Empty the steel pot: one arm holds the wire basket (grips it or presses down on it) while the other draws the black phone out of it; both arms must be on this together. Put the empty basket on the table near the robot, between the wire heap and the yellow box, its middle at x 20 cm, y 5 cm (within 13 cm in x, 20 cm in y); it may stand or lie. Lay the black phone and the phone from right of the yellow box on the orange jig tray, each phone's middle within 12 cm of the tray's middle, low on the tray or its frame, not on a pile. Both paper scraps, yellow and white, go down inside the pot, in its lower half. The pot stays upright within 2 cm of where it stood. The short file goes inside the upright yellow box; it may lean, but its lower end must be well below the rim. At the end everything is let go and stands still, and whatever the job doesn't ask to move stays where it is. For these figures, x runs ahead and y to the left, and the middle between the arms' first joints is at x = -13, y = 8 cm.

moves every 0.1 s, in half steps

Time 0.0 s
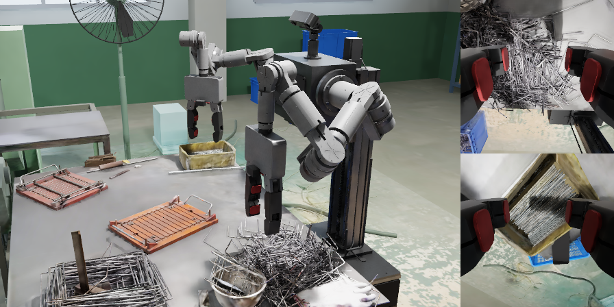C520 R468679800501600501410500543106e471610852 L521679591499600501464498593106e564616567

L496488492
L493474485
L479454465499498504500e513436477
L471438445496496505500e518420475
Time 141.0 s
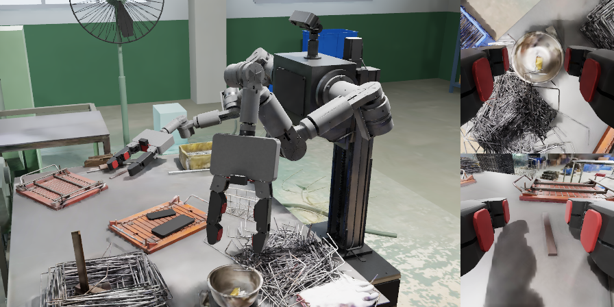C520 R375704763447528420417501556106e501661851 L501669541490595471408502538106e542620595

R500506500
hold
R500502500
R500504500
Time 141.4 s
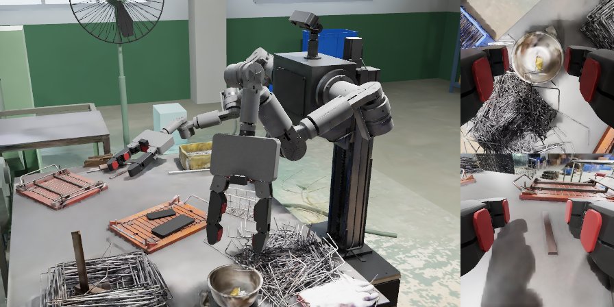C520 R375705763447528420417501556106e501661850 L501669541490595471408502538106e542620595

R501506498
R500504500
R500504500
R500504500
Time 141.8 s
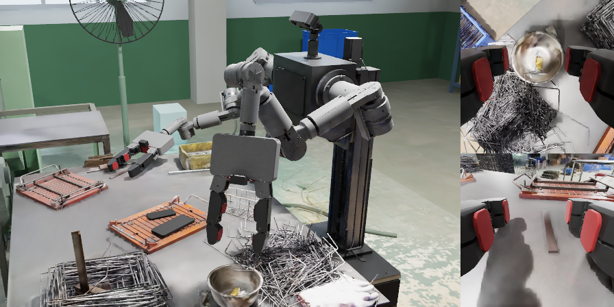C520 R375706763447528420417501556106e501661850 L501669541490595471408502538106e542620595

R500504500
R500506500
R500506500
R500504500
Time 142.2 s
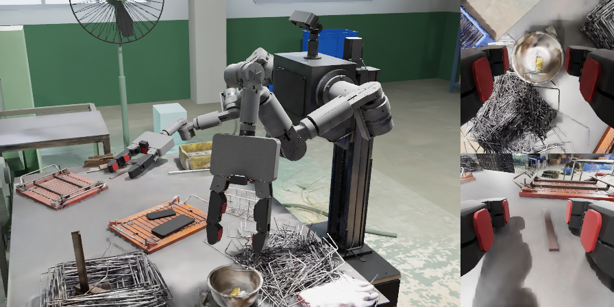C520 R375707763447528420417501556106e501661849 L501669541490595471408502538106e542620595

R500504500
R500506500
R500506500
R500506500
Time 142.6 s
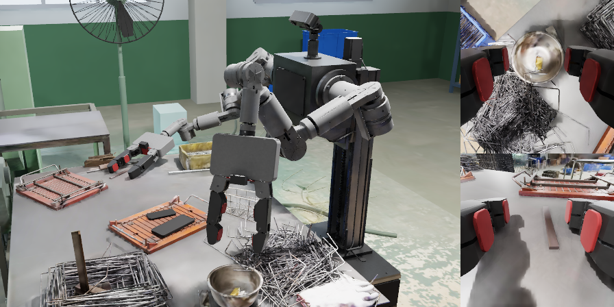C520 R375708763447528420417501556106e500661849 L501669541490595471408502538106e542620595

R500504500
R500504500
R500506500
R500500500
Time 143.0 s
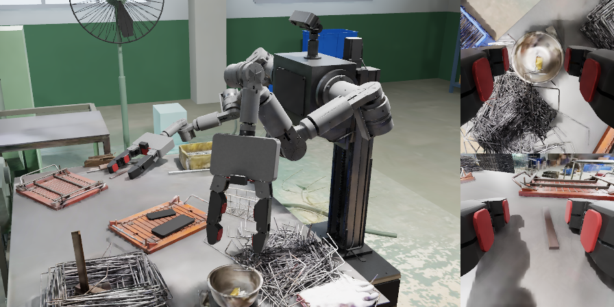C520 R375708763447527420417502556106e500662848 L501669541490595471408502538106e542620595

R500500500
hold
hold
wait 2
R500500500500500500495
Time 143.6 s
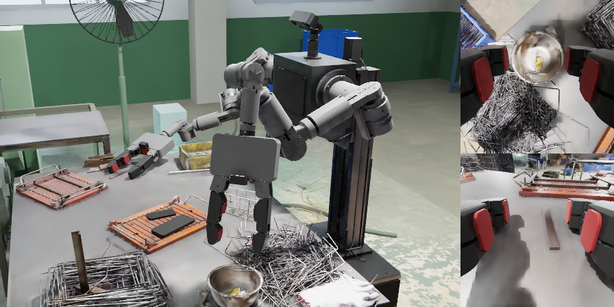C520 R375708763447527420417501556106e500662848 L501669541490595471408502538106e542620595

R500498500500502500495
R500498500500502500493
R500500500500500500493
R500498500500500500493
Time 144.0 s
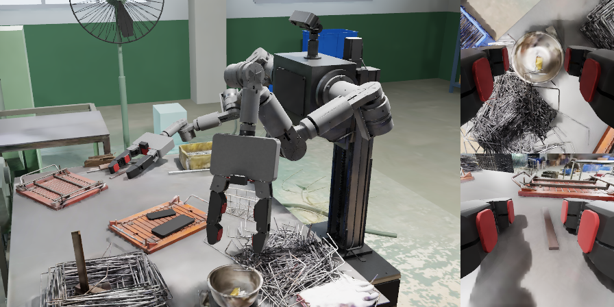C520 R375708763446527420417501556074e501662849 L501669541490595471408502538106e542620595

R500496500500500500493
R500502500500500500493
R500500500500500500493
R500500500500500500493
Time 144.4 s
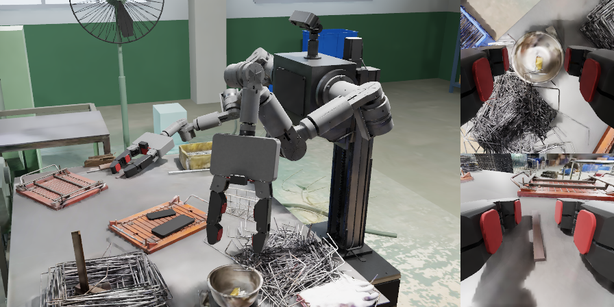C520 R375707763446527421418501557049e501662849 L501669541490595471408502538106e542620595

R500500500500500500493
R500500500500500500493
R500502500500500500493
R500502500500500500494
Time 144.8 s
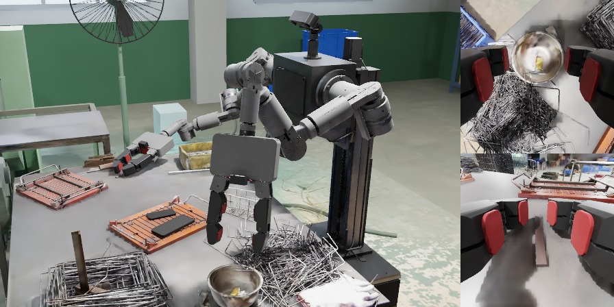C520 R375707763446527420417501556021e500662849 L501669541490595471408502538106e542620595

R502506501500500500493
R500504500500500500496
R500504500500500500493
R500504500500500500496
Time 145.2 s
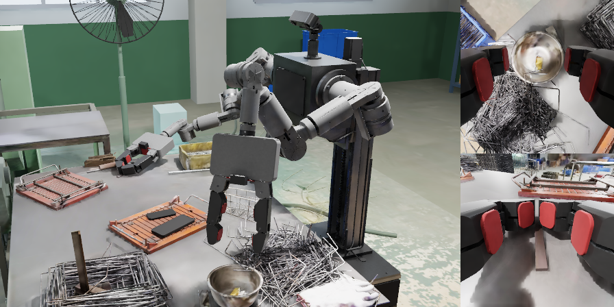C520 R375707763446527420417500556003e500662848 L501669541490595471408502538106e542620595

R500504500
R500504500
R500506500500500500507
R500494500
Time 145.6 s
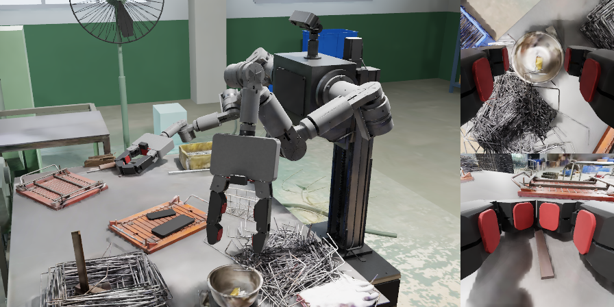C520 R375708763446527420417501556001e500662848 L501669541490595471408502538106e542620595

R500482500
R500474500
R499464502
R499454502
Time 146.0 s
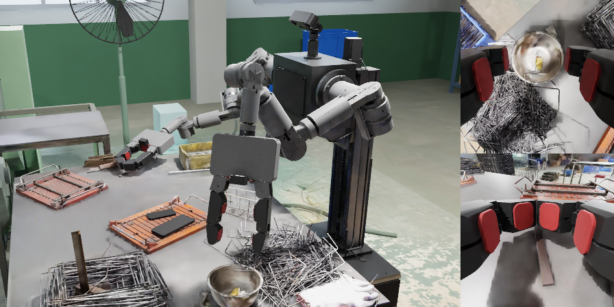C520 R375702762446527420417501556001e501661851 L501669541490595471408502538106e542620595

R499446502
R499468502
R499492502
hold
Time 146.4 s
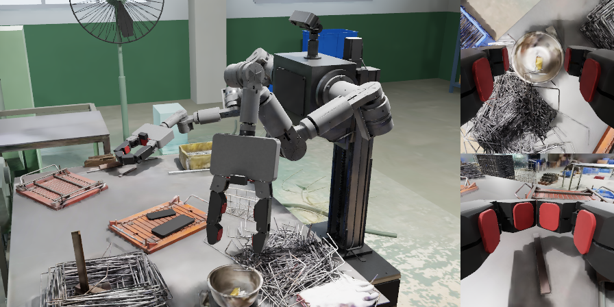C520 R375696763446527420417500556001e502660854 L501669541490595471408502538106e542620595

hold
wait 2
R499504502500500500523
R499510502500500500523
R502520501498500499510
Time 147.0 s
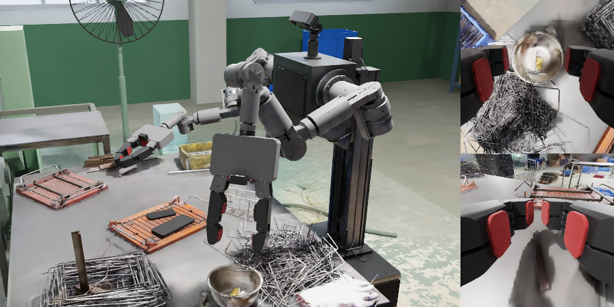C520 R375698763446527420417501556029e502660853 L501669541490595471408502538106e542620595

R502528501
R502530501
R502530501
R503522499500500500509
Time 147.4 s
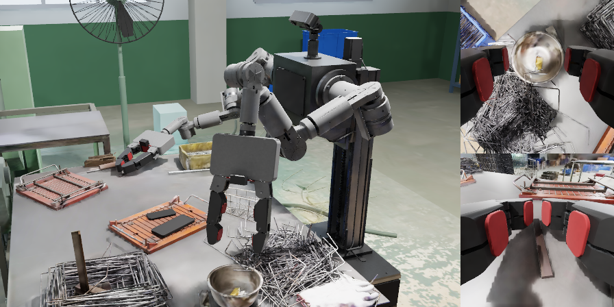C520 R376705764446527420417502556026e502661851 L501669541490595471408502538106e542620595

R501514498500500500510
R500506500
hold
R500498500500500500515
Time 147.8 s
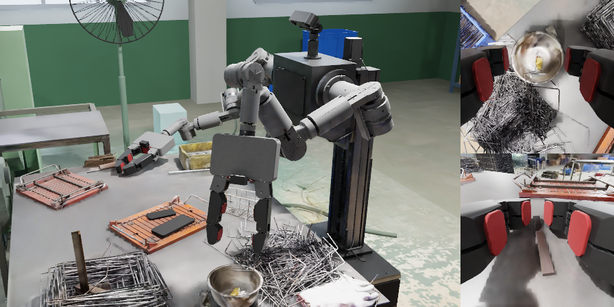C520 R376706764446527420417502556025e502662850 L501669541490595471408502538106e542620595

hold
hold
R500502500500500500514
hold
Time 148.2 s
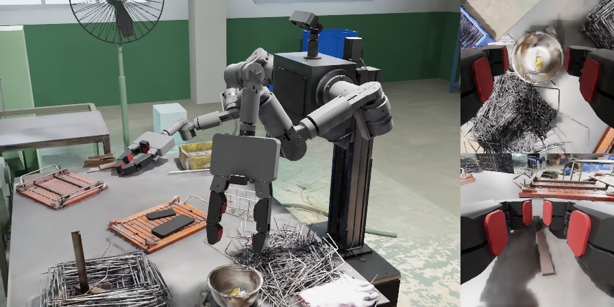C520 R376706764446527420417502556018e502662850 L501669541490595471408502538106e542620595

hold
R500500500500500500511
R500498500500500500507
hold
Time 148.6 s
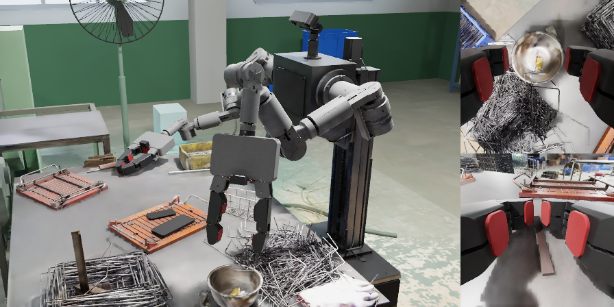C520 R376706764446527420417502556016e502662850 L501669541490595471408502538106e542620595

hold
R500500500500500500517
hold
hold
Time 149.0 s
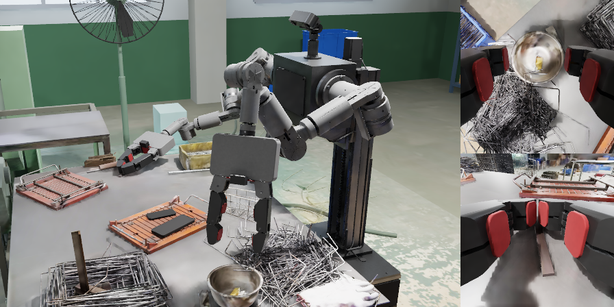C520 R376706764446527420417502556010e502662850 L501669541490595471408502538106e542620595

R500500500500500500512
hold
hold
R500500500500500500507
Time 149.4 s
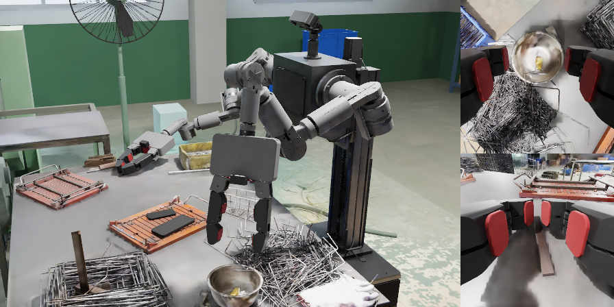C520 R376706764446527420417502556025e502662850 L501669541490595471408502538106e542620595

R500500500500500500508
hold
hold
R500500500500500500516
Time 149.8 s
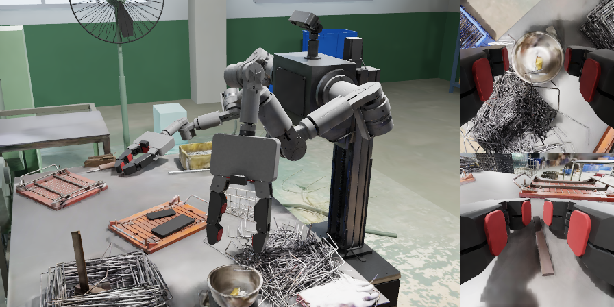C520 R376706764446527420417502556029e502662850 L501669541490595471408502538106e542620595

hold
hold
R500500500500500500510
hold
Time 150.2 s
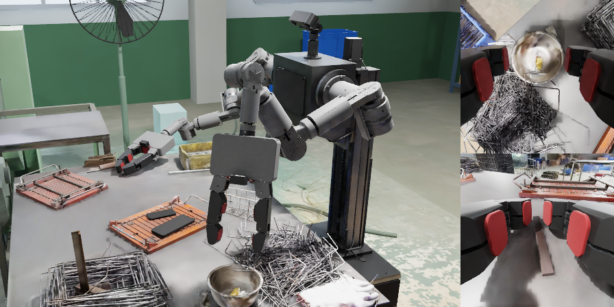C520 R376706764446527420417502556024e502662850 L501669541490595471408502538106e542620595

hold
R500500500500500500505
R500500500500500500513
hold
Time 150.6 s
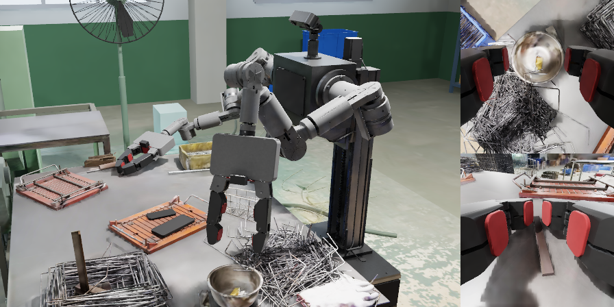C520 R376706764446527420417502556017e502662850 L501669541490595471408502538106e542620595

hold
R500500500500500500515
hold
hold
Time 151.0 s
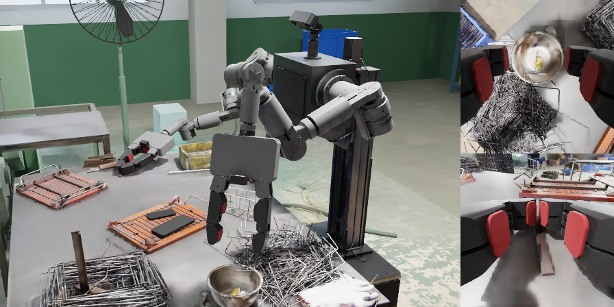C520 R376706764446527420417502556017e502662850 L501669541490595471408502538106e542620595

R500500500500500500510
R500500500500500500511
hold
hold
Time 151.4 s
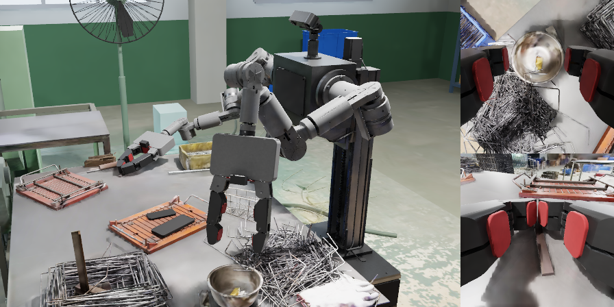C520 R376706764446527420417502556020e502662850 L501669541490595471408502538106e542620595

R500500500500500500521
hold
hold
R500500500500500500509
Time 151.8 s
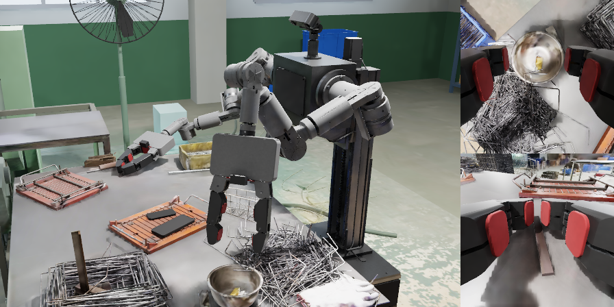C520 R376706764446527420417502556025e502662850 L501669541490595471408502538106e542620595

R500500500500500500508
hold
hold
R500500500500500500513
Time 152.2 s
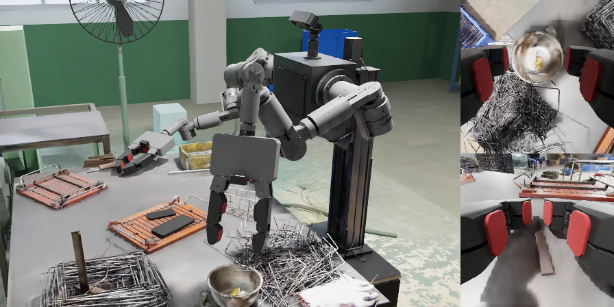C520 R376706764446527420417502556029e502662850 L501669541490595471408502538106e542620595

hold
hold
R500500500500500500506
R500500500500500500509
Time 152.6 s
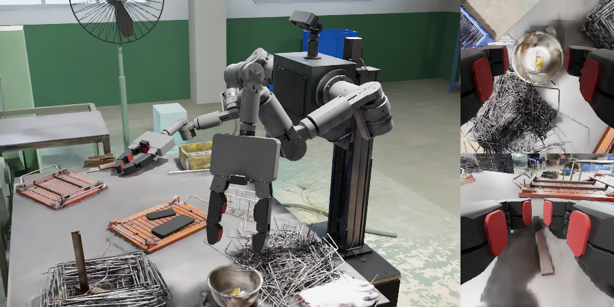C520 R376706764446527420417502556026e502662850 L501669541490595471408502538106e542620595

hold
hold
R500500500500500500515
hold
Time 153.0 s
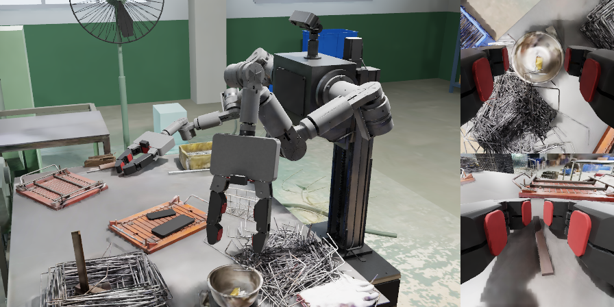C520 R376706764446527420417502556019e502662850 L501669541490595471408502538106e542620595

hold
R500500500500500500512
hold
hold
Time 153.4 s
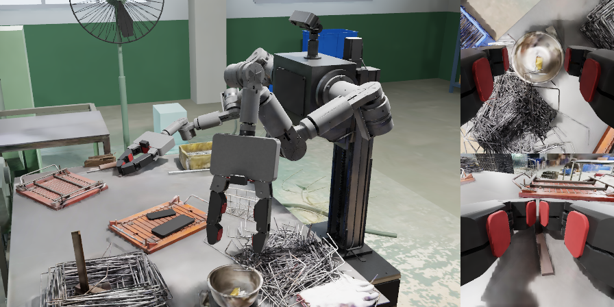C520 R376706764446527420417502556013e502662850 L501669541490595471408502538106e542620595

R500500500500500500509
R500500500500500500506
hold
hold
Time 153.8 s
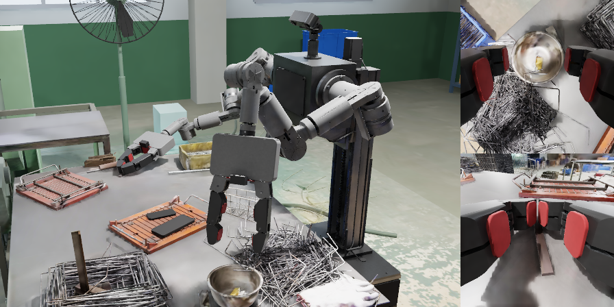C520 R376706764446527420417502556020e502662850 L501669541490595471408502538106e542620595

R500500500500500500516
R500502500
R500504500
R501504498502500501512
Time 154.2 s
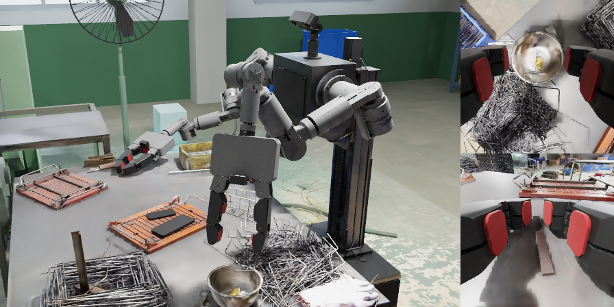C520 R376706764446527420417502556028e501662850 L501669541490595471408502538106e542620595

R501506498
R500506500
R500506500500500500509
R500504500500500500508
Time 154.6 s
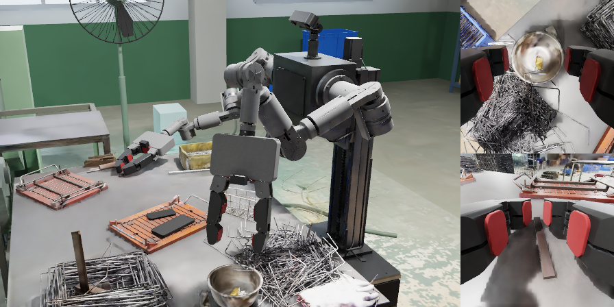C520 R375706763446527420417501556024e502662850 L501669541490595471408502538106e542620595

R500500500
R500500500500500500508
R502506501500500500523
R499504502
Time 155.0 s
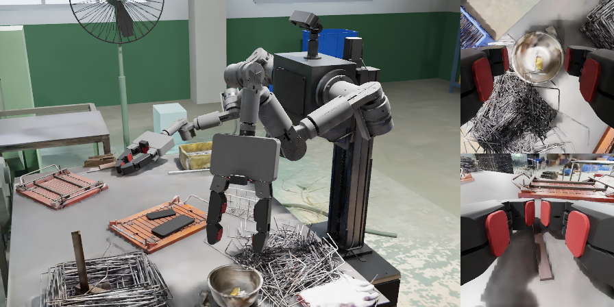C520 R375706764446527421418501557024e501662850 L501669541490595471408502538106e542620595

R500502500500500500508
R500500500500500500506
hold
R500500500500500500505
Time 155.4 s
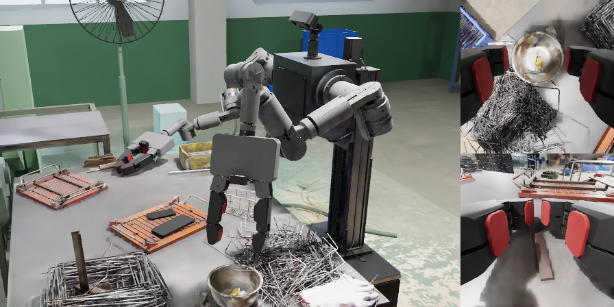C520 R375706763446527420418501557027e501662850 L501669541490595471408502538106e542620595

R500500500500500500510
hold
hold
R500500500500500500513
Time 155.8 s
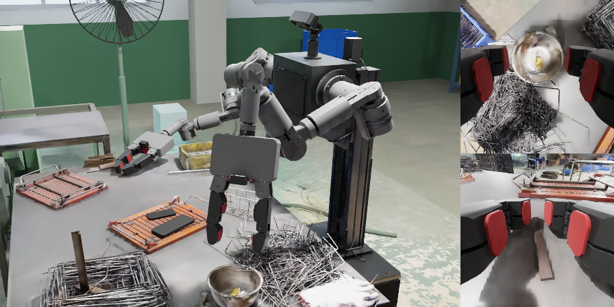C520 R375706763446527420418501557031e501662850 L501669541490595471408502538106e542620595

hold
hold
R500500500500500500518
hold
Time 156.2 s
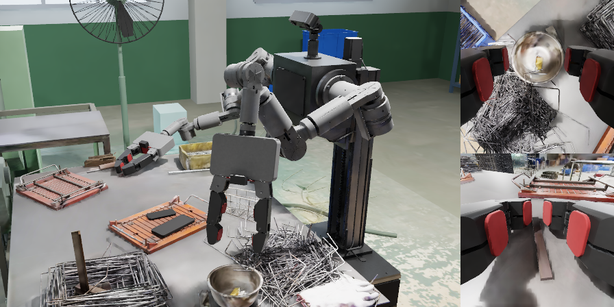C520 R375706764446527421418501557020e501662850 L501669541490595471408502538106e542620595

hold
R500500500500500500511
hold
hold
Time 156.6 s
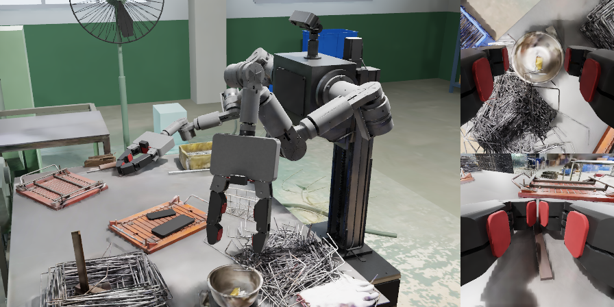C520 R375706764446527421418501557022e501662850 L501669541490595471408502538106e542620595

R500500500500500500512
hold
hold
R500500500500500500514
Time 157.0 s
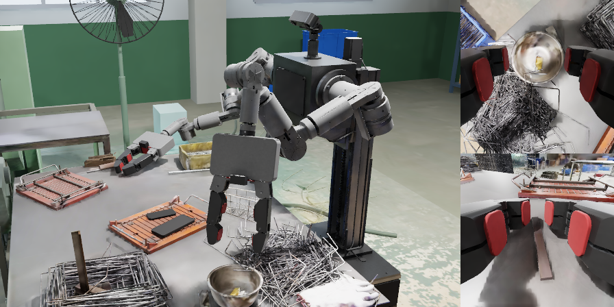C520 R375706764446527421418501557032e501662850 L501669541490595471408502538106e542620595

hold
hold
R500500500500500500511
hold
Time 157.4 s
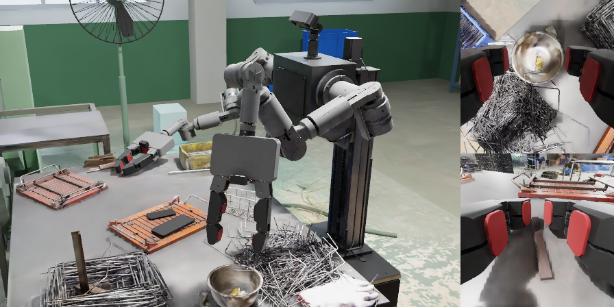C520 R375706764446527421418501557032e501662850 L501669541490595471408502538106e542620595

hold
R500500500500500500512
hold
hold
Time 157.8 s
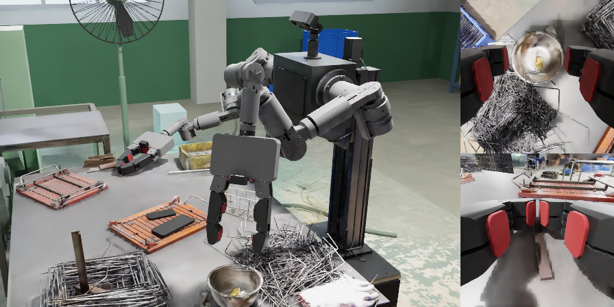C520 R375706764446527421418501557023e501662850 L501669541490595471408502538106e542620595

R499500502500500500512
hold
hold
R500500500500500500512
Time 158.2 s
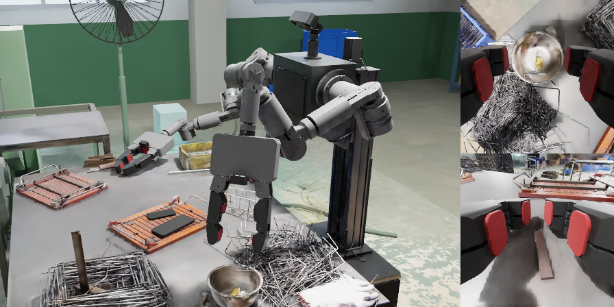C520 R375706763446527420417501556032e501662850 L501669541490595471408502538106e542620595

hold
hold
R500500500500500500511
hold
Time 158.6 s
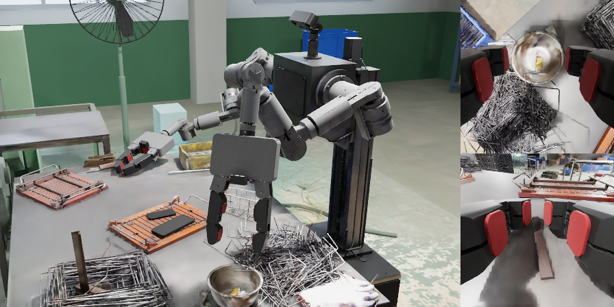C520 R375706764446527420417501556022e501662850 L501669541490595471408502538106e542620595

hold
R500500500500500500512
hold
hold
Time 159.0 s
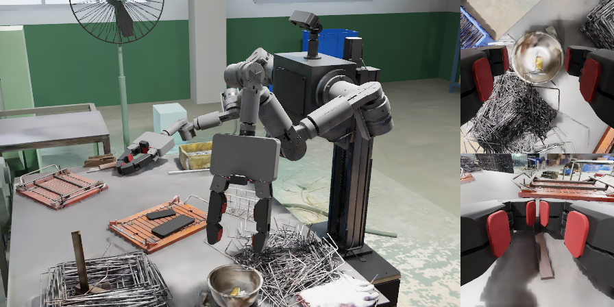C520 R375706764446527420417501556023e501662850 L501669541490595471408502538106e542620595

R500500500500500500512
hold
hold
R500500500500500500513
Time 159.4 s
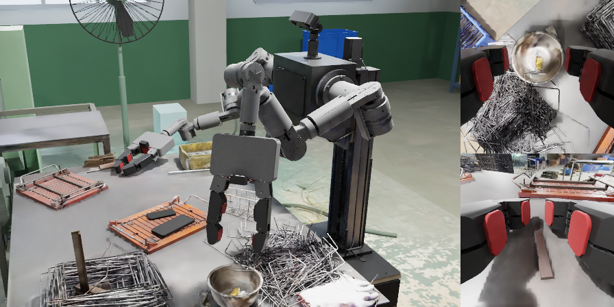C520 R375706764446527420417501556033e501662850 L501669541490595471408502538106e542620595

hold
hold
R500500500500500500512
hold
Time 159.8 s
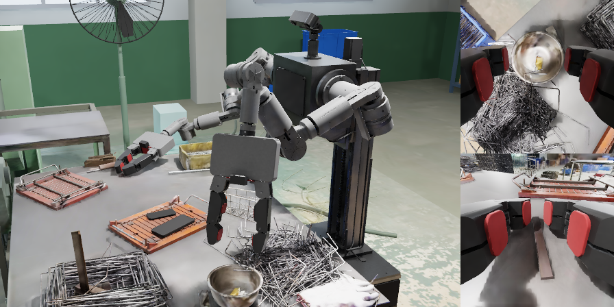C520 R375706764446527420417501556023e501662850 L501669541490595471408502538106e542620595

hold
R500500500500500500512
hold
hold
